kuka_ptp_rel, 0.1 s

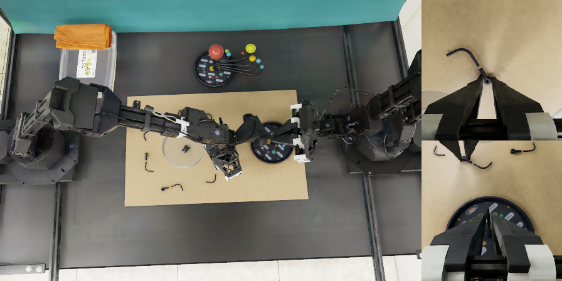R joints -2 0 79 -1 -49 1, 6 -178 53, 2 86 -51, 100 -3 -1, 1. L joints -5 37 -10 0 62 -31, -39 -27 15, -1 0 -100, -89 -45 1, 8. Camera -303 -6 1066, 29 0 -96, -3 -100 -1

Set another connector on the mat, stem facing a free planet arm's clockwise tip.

R: GRIP(0.0)
L: PTP_REL {A1 0.02, A2 -0.03, A3 -0.04, A4 0.01, A5 0.05, A6 0.02}
L: GRIP(1.5)
